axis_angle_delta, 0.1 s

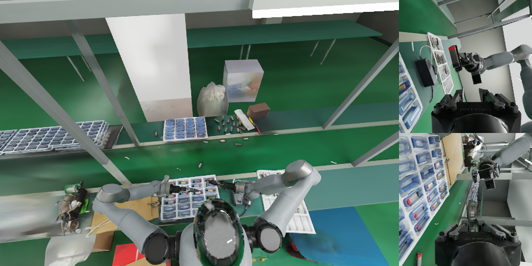R 379 -44 212, 38 91 -18, 7 16 98, 17. L 319 48 232, -15 -99 -3, -24 0 97, 32. Camera -65 42 1298, 64 -4 -77, -9 -100 -3

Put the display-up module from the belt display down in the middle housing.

right position: -2.0 1.3 0.9; rotation: 0.35 -0.69 0.63 8.6; gripper: 1.2
left position: -0.1 0.1 -0.2; rotation: 0.80 -0.25 -0.54 0.2; gripper: 3.2
